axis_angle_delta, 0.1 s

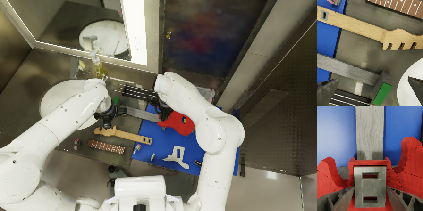R 476 -97 103, 1 0 -100, 95 -30 1, 34. L 425 153 202, 17 -2 -99, -7 100 -3, 85. Camera 40 -39 1083, 44 -2 -90, -2 -100 1

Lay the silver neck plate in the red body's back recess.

right position: 0.0 0.0 0.0; rotation: -0.99 0.17 -0.02 0.2; gripper: 4.9
left position: 0.0 0.0 0.0; rotation: -0.90 0.28 -0.35 0.1; gripper: 8.6
